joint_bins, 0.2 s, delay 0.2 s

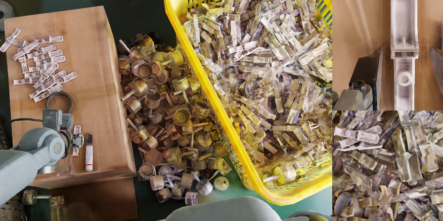R joints -133 28 104 114 63 -34 -34, 421 -448 192, 75 32 -57, 40 -92 2, 101. L joints -86 -37 150 -125 -133 22 -23, 375 305 22, 26 -5 -96, -18 -98 0, 36. Camera 108 60 1105, 27 -5 -96, -18 -98 0

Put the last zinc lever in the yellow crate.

128 128 128 128 128 128 128 255 128 132 126 129 130 132 126 0
